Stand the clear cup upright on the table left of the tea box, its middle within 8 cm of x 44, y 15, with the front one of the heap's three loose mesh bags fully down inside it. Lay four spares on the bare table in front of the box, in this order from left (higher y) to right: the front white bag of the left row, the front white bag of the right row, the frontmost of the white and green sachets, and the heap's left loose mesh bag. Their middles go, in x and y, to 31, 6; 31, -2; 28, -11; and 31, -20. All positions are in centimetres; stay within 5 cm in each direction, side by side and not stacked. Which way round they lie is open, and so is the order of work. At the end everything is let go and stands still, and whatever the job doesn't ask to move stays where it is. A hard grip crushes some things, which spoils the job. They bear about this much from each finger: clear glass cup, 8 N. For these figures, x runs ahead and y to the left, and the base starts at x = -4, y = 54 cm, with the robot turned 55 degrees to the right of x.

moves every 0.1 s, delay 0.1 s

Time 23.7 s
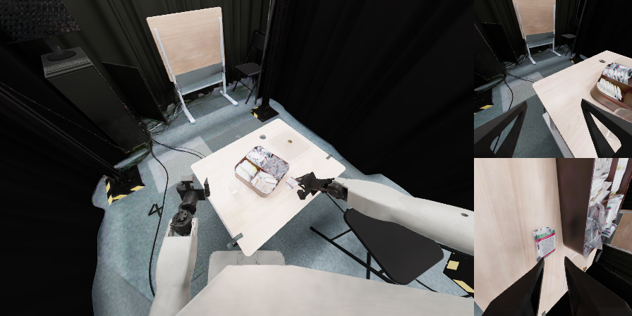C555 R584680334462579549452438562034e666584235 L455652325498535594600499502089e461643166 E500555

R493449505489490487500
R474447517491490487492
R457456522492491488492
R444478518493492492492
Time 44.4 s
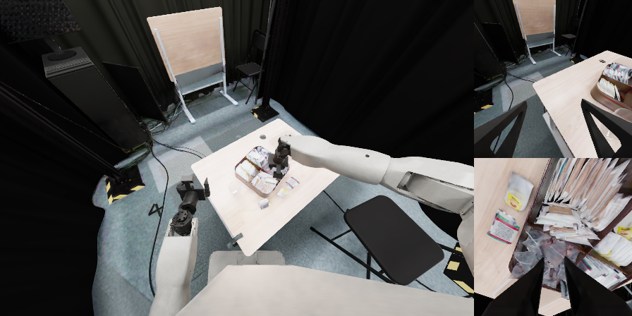C555 R553677350500600501402500521034e634591282 L454652325498535594600499502089e461643167 E500555

R499510500e496512495
R500510499
R500508497
R500502499
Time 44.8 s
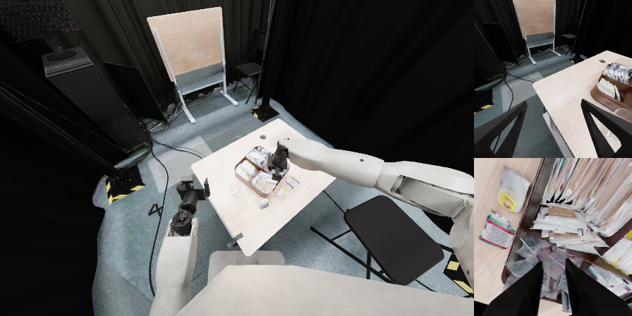C555 R553681350500600501402500521034e632595281 L454652325498535594600499502089e461643167 E500555

R500499500500499500495
R500499501500499500495
R500499501500500500495
R500499500500500500495
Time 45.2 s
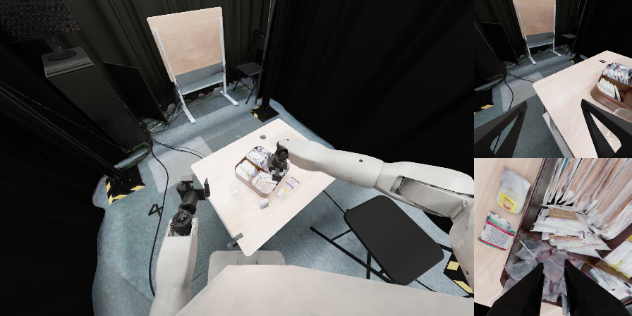C555 R553682349500600500402500520029e632595281 L454652325498535594600499502089e461643167 E500555

R500499500500500500495
R500500500500500500495
R500500500500500500495
R500500500500500500495
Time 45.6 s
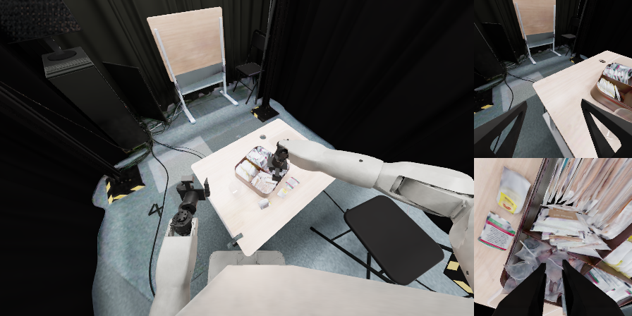C555 R553682349500600500402500520022e632595281 L454652325498535594600499502089e461643167 E500555

R499500500500500500495
R500500500500500500495
R501495502500500500495
R503490504500500500508
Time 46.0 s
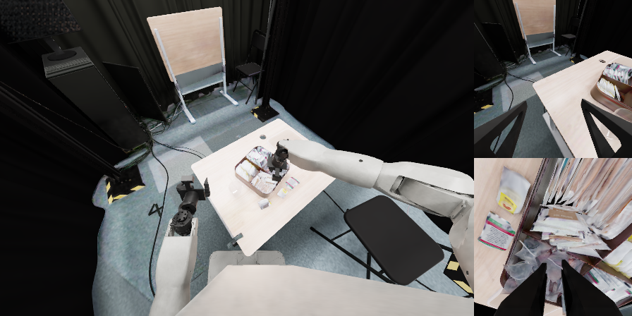C555 R553682349500600500402500520021e632595281 L454652325498535594600499502089e461643167 E500555

R503478504
R503469503
R513463506501503501500
R524464507502506502500
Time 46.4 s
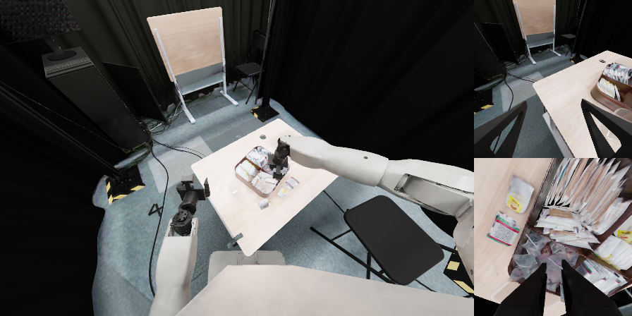C555 R553674349499600499402499520021e635592281 L454652325498535594600499502089e461643167 E500555

R547479508502513502500
R565494509503519503500
R576502510503522504500e536494462
R581507506502522504500e534496460
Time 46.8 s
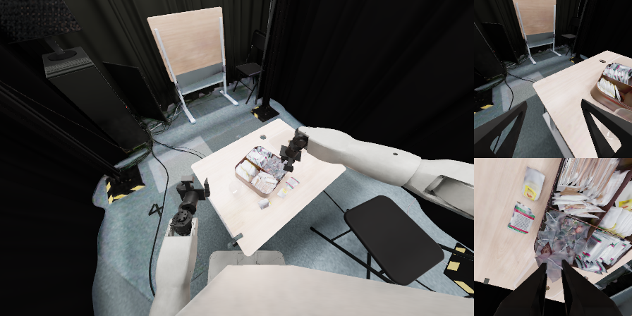C555 R569665355494600505408492537021e644586274 L454652325498535594600499502089e461643167 E500555

R569521502501522505500
R558530502501521505500
R536545500501516503500
R517555498500511502500
